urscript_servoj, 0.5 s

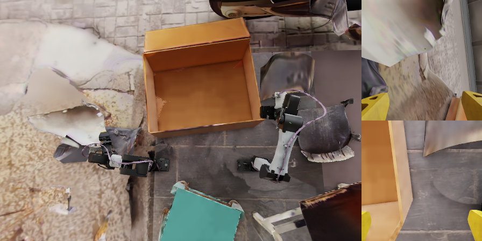R joints -13 79 97 -84 -5 -12, 276 -358 294, 43 0 -90, 0 -100 1, 94. L joints 82 80 29 7 54 -35, 172 585 105, 86 31 -41, 47 -14 87, 70. Camera 13 11 1443, 18 8 -98, 1 -100 -8
servoj([-0.2233, 1.3702, 1.6958, -1.4627, -0.0937, -0.2093]) # right
rq_move(0) # right
servoj([1.4357, 1.3876, 0.4977, 0.1162, 0.9374, -0.6055]) # left
rq_move(65) # left

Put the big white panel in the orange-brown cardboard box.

servoj([1.6122, 1.6118, 0.4405, 0.4439, 1.0401, -0.8362]) # left
rq_move(66) # left
